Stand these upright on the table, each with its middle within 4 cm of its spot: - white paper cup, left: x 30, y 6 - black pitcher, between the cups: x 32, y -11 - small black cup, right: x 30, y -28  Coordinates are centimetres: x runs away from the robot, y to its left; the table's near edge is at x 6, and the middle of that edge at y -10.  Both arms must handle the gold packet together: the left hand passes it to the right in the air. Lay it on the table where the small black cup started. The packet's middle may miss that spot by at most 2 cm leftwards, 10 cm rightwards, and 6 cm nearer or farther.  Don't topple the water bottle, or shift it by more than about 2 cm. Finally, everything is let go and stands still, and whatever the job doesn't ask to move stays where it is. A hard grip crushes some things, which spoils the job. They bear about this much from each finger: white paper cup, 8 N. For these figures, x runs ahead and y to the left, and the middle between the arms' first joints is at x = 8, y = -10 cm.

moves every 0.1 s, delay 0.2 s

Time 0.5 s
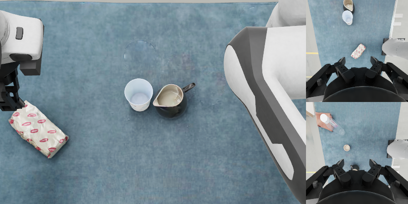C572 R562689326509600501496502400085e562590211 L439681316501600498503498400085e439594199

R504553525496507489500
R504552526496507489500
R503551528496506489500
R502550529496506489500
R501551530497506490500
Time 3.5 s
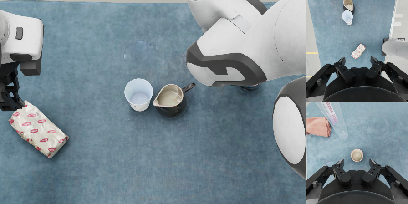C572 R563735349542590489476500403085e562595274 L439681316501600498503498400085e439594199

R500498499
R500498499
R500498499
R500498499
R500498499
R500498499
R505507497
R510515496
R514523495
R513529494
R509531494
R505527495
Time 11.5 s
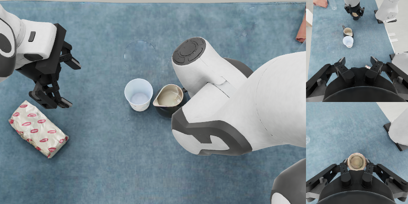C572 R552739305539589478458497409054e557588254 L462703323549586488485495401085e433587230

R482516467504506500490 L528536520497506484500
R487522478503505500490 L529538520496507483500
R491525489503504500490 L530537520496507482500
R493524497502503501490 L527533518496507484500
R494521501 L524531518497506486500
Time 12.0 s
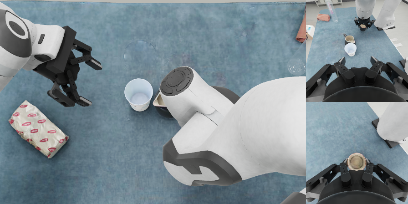C572 R547743293539589479453499412054e555588251 L473714328566573482477497403085e437588249

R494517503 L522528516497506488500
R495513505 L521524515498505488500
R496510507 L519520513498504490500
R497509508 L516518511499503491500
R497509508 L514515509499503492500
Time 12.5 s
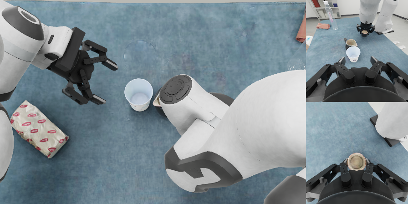C572 R547746291539590478452499412054e554589254 L479722332575562476471497404085e442593267

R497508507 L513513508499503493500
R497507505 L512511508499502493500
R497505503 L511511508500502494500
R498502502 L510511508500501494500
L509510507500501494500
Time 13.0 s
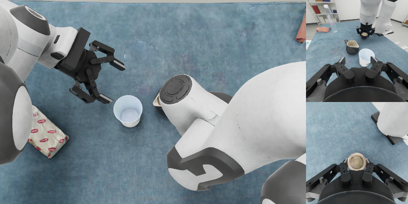C572 R546748293538590479451500413054e555589257 L483726333578557473468498405085e444597275

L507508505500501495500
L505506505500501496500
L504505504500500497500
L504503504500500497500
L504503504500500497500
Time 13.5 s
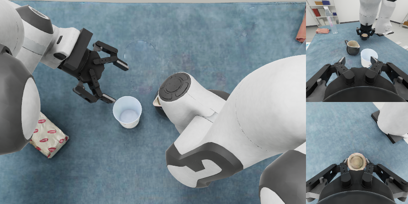C572 R546748293538590478451499413054e554590259 L484728334579555472467499406085e445599278

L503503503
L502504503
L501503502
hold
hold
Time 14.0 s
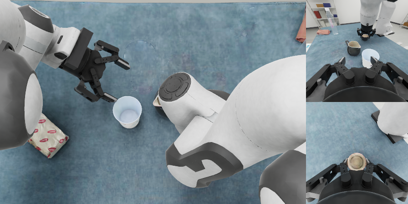C572 R546748293538590478451499413054e554590259 L485729335580553472467500406085e445600280

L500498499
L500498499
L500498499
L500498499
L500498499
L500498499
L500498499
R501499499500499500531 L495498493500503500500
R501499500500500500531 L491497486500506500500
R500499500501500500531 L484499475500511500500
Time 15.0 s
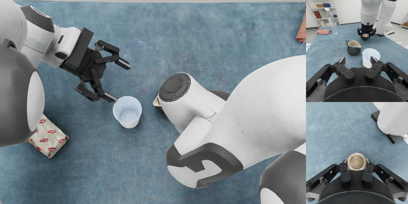C572 R546748293538590478451499413054e554590259 L485729335580553472467500406085e445600280

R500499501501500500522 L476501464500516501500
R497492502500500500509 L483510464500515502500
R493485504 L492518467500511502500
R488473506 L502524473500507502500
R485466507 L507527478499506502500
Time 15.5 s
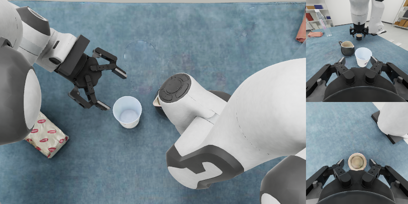C572 R546747294538590479451500413085e554589255 L482730327577552463456501410085e445601281

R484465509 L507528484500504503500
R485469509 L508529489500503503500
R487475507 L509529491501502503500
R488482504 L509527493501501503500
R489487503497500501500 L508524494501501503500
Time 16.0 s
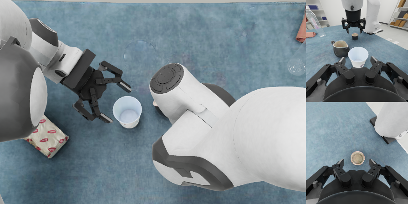C572 R542736296539590481452503412085e554587244 L485736321576551459452500412085e446603283

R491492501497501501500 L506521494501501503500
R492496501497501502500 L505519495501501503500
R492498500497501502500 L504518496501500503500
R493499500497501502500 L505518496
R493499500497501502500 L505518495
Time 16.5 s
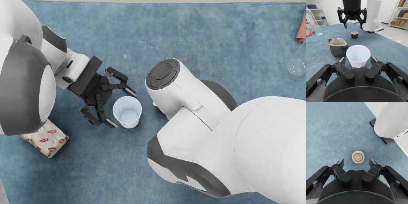C572 R541733297540590482452503412085e555587241 L488740320575551458452500412085e448605286

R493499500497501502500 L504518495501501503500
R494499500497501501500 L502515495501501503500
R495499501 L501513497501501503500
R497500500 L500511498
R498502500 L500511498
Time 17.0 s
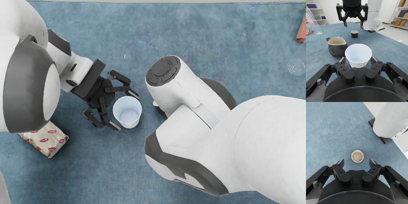C572 R540732297538590480452501412085e555587241 L489742319575551458452500412085e449606287

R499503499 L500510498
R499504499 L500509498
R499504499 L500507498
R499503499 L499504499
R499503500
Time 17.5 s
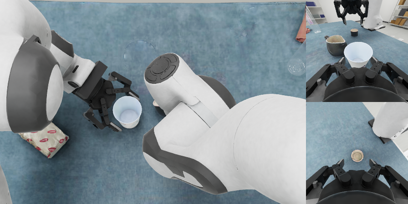C572 R540732297538590479452501412085e555587241 L489745319574553458451500413085e449606287

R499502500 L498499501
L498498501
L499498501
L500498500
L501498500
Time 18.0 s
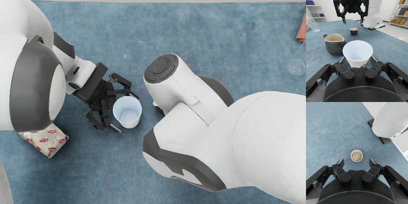C572 R539733296538590478452499412085e554587242 L489746319574553459451500413085e450607288

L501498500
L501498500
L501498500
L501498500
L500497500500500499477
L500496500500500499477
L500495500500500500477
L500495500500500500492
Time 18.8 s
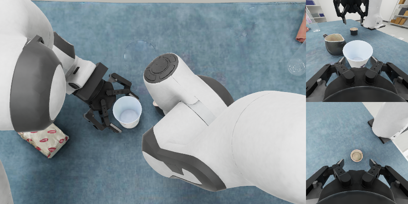C572 R539733296538590478452500412085e554587242 L489746319574553459451500413070e450607288

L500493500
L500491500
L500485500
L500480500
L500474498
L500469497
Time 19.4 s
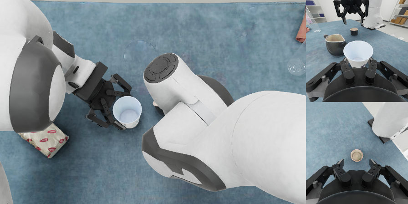C572 R539733297538590479451500413085e554587242 L489744320574553459451501413062e449605286

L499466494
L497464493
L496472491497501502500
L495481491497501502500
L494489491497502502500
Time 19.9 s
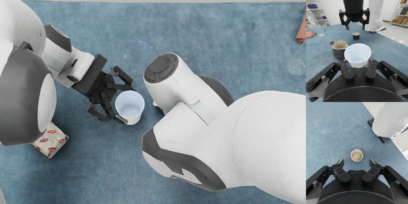C572 R539733297538590479451500413085e554587242 L490735321576552461453503412062e448602282

L494495490497502502500
L494496491497502502500
L494496492497502503500
L495496494498502502500
L497495497
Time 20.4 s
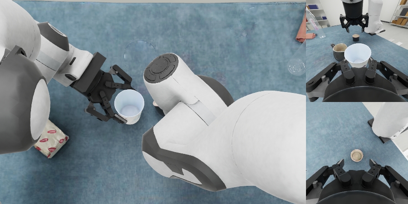C572 R539733297538590479451500413085e554587242 L490734320575552460452501412062e447600279

L498496499
L499498499
hold
hold
hold
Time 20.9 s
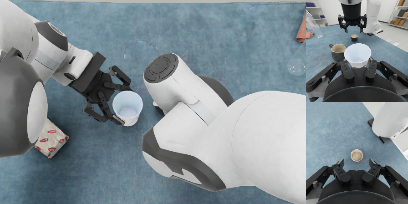C572 R539733297538590478451500413085e554587242 L489732319574553458451500413062e447599278

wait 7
R497497505500496502500 L495501494
R494495510500493503500 L488500487
R490492517500487506500 L479500476
R486489522500483507500 L471498468
R485488523500483507500 L471496468
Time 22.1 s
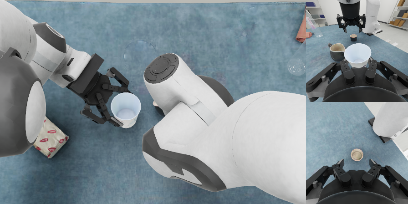C572 R538733298537591480455499411085e554587242 L487733316573553457451498413062e446599277

R483486524500483507500 L469494466
R482486524499482507500 L469493465
R481486523499482508500 L470494466
R480487524499481508500 L470495465
R479487524498481508500 L469497464
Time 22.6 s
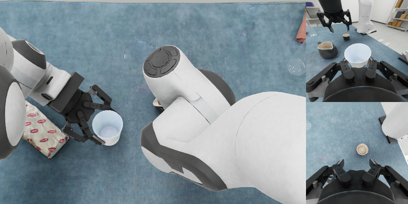C572 R534730306532594488474497404085e555586240 L475733304574552457451498413062e441596273

R479487522498482508500 L470498465
R477487524498481509500 L473511470503499500500
R475486525498480510500 L476523474503499501500
R477488521498483509500 L482527480503499501500
R475487522497482510500 L487532487
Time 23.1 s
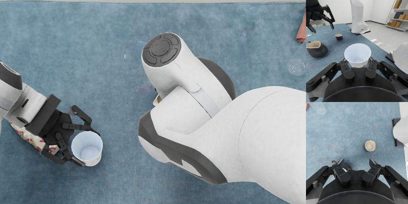C572 R528725316524597496499496400085e556586240 L464734291575552458452499412062e437594270

R473487524497480511500 L491536494
R477490519497484509500 L495531499
R477491520497484509500 L498525503
R477493518497484509500 L500518507
R476494518497484509500 L501514509
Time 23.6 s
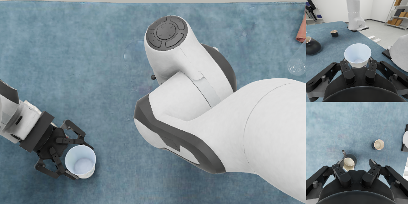C572 R523721323516599500518497402085e556586240 L461740286574552458451499413062e436596273

R480497514497489507500 L501512510
R481503512496488507500 L501510507
R482508511496487507500 L500508503
R482511510496487508500 L500505501
R483512510496489507500 L500502500
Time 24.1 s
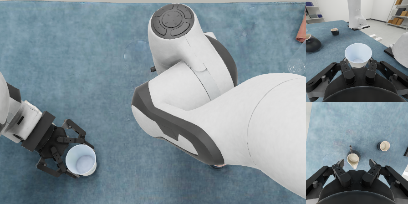C572 R519718328508600503536500407085e557586241 L462744288574553459452500412062e437598277

R485514508495490506500
R486515506496491505500
R487516505496492505500 L501498500
R487515504496493505500 L501498500
R488513503496495504500 L501498500
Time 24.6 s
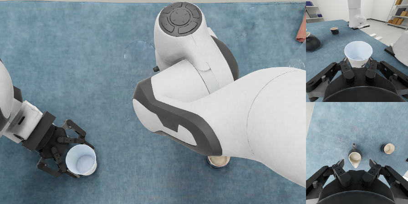C572 R518721330503600503546501411085e557587244 L461744288574553459452500413062e437599278

R489510502496497504500 L501498500
R489508502496498503500 L500498500
R489507502497498503500 L500498500
R490507502497498503500 L500498500
R491506503497499502500 L500498500
